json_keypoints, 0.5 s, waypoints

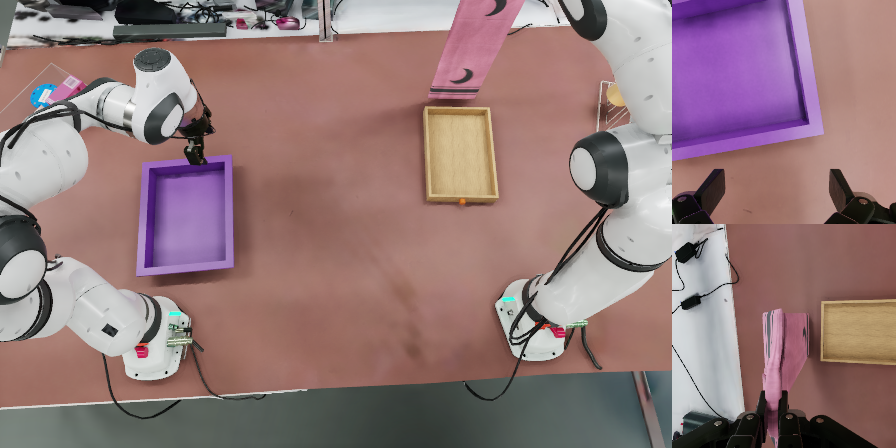R 654 -401 548, 24 -2 -97, -97 6 -24, 12. L 428 343 232, 0 0 -100, 99 -14 0, 85. Camera -152 11 1258, 32 0 -95, -5 -100 -1
{"right": {"points": [624.8, -399.2, 664.6, 669.1, -402.3, 552.0, 638.1, -400.3, 544.3]}, "left": {"points": [428.0, 343.2, 352.3, 479.8, 335.6, 232.3, 376.0, 350.3, 232.3]}}

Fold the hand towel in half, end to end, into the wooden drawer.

{"right": {"points": [543.2, -401.2, 643.1, 576.0, -403.3, 527.2, 556.5, -401.9, 523.4]}, "left": {"points": [427.9, 343.1, 352.2, 479.6, 335.5, 232.2, 376.0, 350.2, 232.3]}}
